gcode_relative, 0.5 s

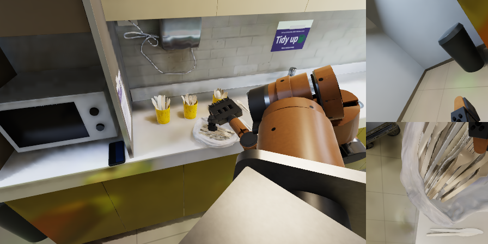R 499 -723 60, 5 -13 -99, -42 90 -14, 55, tips -97 -74 149, -106 -129 155, -89 -151 142, -37 -90 43, -19 -109 34. L 565 510 -243, 86 31 -41, 31 -95 -8, 151, tips -95 46 167, -183 208 116, -160 232 110, -37 90 43, -18 109 35. Base. Head -45 38. Camera 77 -41 687, 56 -55 -61, -71 -71 -1

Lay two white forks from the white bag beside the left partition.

T1 G91 G1 X-13.8 Y12.4 Z-7.5 A1.4 B0.7 C-3.5 S54.1
T1 M100 (middle) -2.4 -0.2 -7.1
